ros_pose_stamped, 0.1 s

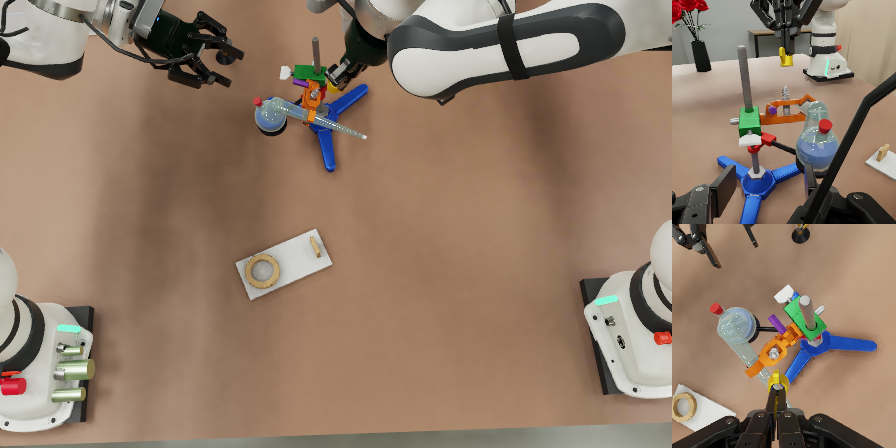R 360 -31 259, 9 33 -94, 68 -71 -18, 4. L 447 162 190, -34 -87 -36, -93 36 1, 61. Camera -185 -6 1067, 34 0 -94, -5 -100 -2
right_pose: {position: {x: 0.3598, y: -0.0312, z: 0.2590}, orientation: {x: -0.919, y: -0.356, z: -0.102, w: 0.138}}
right_gripper: {position: 0.0044}
left_pose: {position: {x: 0.4475, y: 0.1624, z: 0.1900}, orientation: {x: 0.469, y: -0.680, z: 0.314, w: 0.468}}
left_gripper: {position: 0.0607}

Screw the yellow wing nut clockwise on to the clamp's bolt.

right_pose: {position: {x: 0.3694, y: -0.0120, z: 0.2518}, orientation: {x: -0.919, y: -0.347, z: -0.094, w: 0.163}}
right_gripper: {position: 0.0003}
left_pose: {position: {x: 0.4474, y: 0.1624, z: 0.1899}, orientation: {x: 0.469, y: -0.680, z: 0.314, w: 0.468}}
left_gripper: {position: 0.0605}
